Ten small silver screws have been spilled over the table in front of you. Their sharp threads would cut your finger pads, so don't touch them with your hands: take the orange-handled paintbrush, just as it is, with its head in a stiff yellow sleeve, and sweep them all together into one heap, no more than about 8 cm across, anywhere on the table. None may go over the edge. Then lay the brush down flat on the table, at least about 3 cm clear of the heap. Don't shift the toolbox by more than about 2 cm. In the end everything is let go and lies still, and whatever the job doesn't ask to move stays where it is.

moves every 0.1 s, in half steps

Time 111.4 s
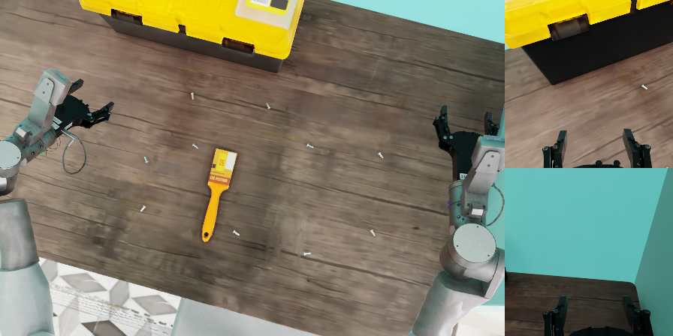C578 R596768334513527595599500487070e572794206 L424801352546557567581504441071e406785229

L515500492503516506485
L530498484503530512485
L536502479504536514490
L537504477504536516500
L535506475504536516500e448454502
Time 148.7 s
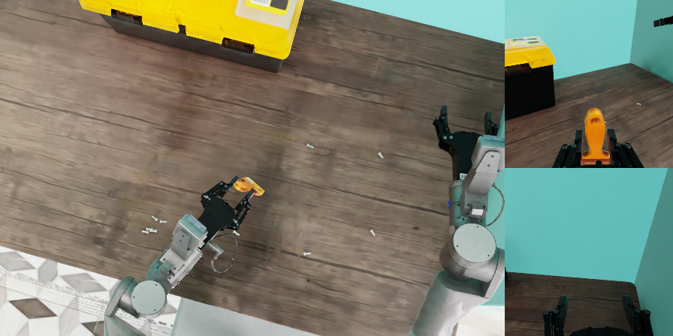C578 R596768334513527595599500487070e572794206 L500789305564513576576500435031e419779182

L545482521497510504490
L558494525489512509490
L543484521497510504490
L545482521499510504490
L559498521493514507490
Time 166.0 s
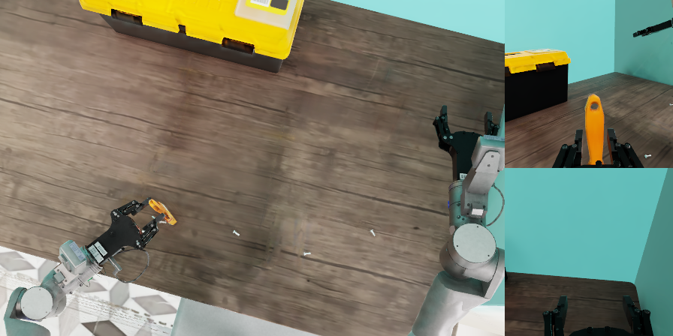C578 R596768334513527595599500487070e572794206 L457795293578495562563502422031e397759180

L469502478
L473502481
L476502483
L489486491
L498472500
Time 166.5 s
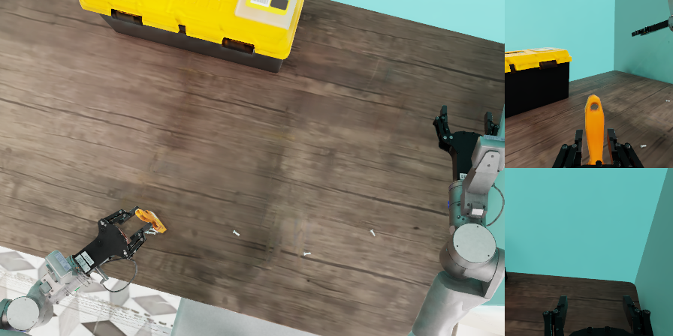C578 R596768334513527595599500487070e572794206 L452794290578496563563501422031e397755178

L516460514e505496493
L529458525e504506500
L520470518
L509484507
L502496502
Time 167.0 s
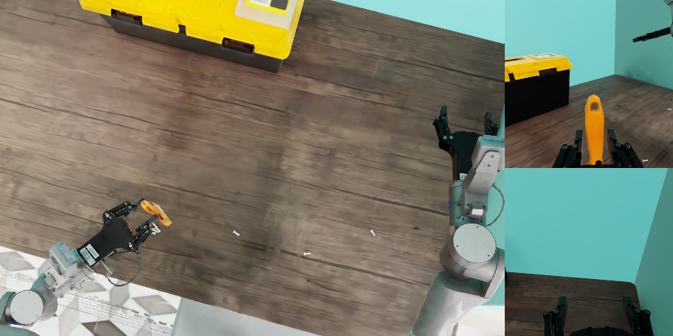C578 R596768334513527595599500487070e572794206 L455788292578496563563501422031e397755177

L502496502
L500496502
L500496502
L500496502
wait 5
L532500500498506502490
L562500498498512502490
L578496496500516500490
L550498498500512500490
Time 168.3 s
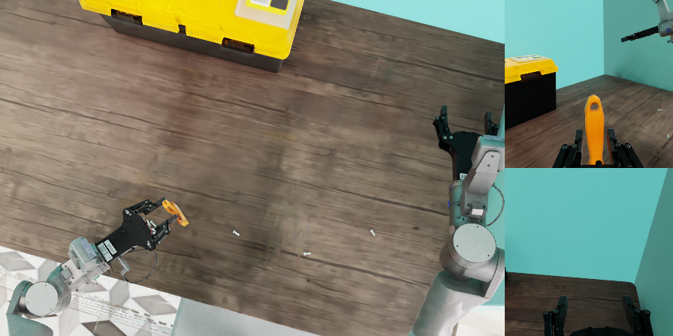C578 R596768334513527595599500487070e572794206 L465788292582497557558502418031e396757180

L550498496500512496490
L564502494501514496490
L570502493503514494490
L570502495501512496490
L572504495500512498490
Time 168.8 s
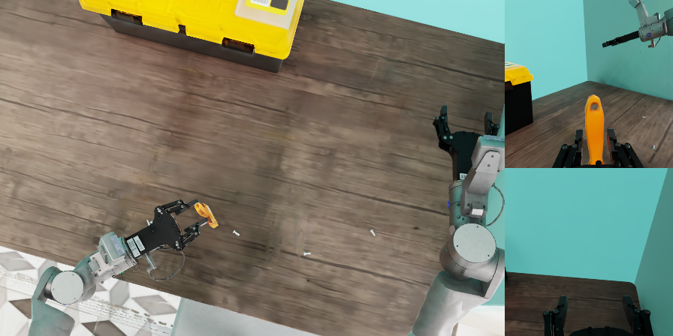C578 R596768334513527595599500487070e572794206 L480788291587494548548502413031e396764186

L574500495501514496490e517542524
L574498497500512496490e523544525
L574500499500510498490
L576498497500510498490
L548496498500506498490
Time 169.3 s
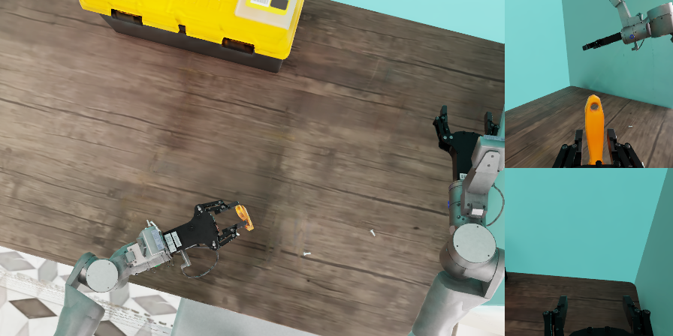C578 R596768334513527595599500487070e572794206 L499788290592493538538502408031e401774194

L548498498500504498490
L564502498500506500490
L578500496498508498490
L548498498
L548500498500504498490
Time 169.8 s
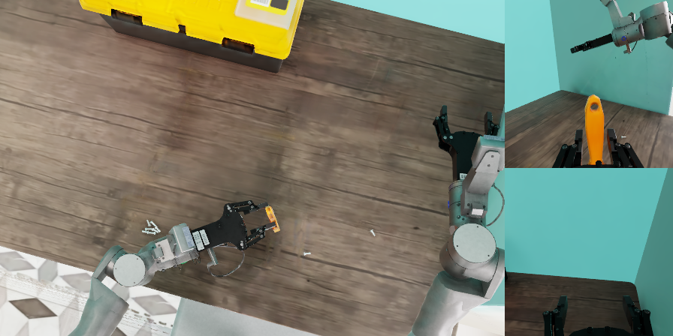C578 R596768334513527595599500487070e572794206 L512788290594492534534502406031e406781199

L562506498500506500490
L576504497500506500490
L550502498
L550502498498504498490
L564508498
